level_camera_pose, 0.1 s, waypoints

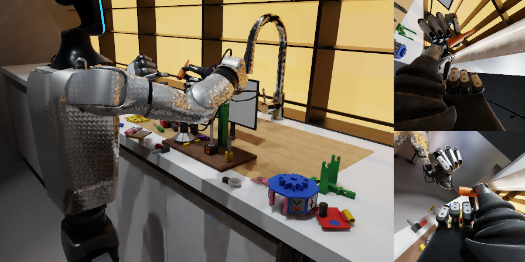R -36 140 898, -79 -51 34, 15 -70 -70, 14, tips -4 -81 140, -3 -111 141, 3 -82 91, 19 -84 92, 32 -91 85. L -82 155 866, 99 16 6, 15 -69 -70, 30, tips -3 81 138, -2 125 140, 6 89 85, 19 95 84, 32 100 78. Camera 378, 0 33 94, 100 0 0
R491535475421449534515430430014t500500500i500500500m500500500r500500500l500500500 L480539466599516506515431430030t500500500i500500500m500500500r500500500l500500500

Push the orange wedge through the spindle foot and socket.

R490533474422446531519432429000 L480538467599515507515431430028
